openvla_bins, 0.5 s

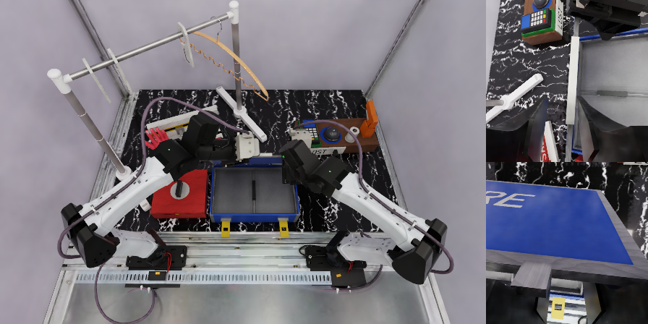R 153 38 854, -10 -17 98, 99 -7 8, 31. L 13 -31 777, 84 -1 54, 7 99 -9, 31. Camera 947, 0 -50 -86

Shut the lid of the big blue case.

135 135 93 132 122 119 92 129 128 127 131 130 129 90
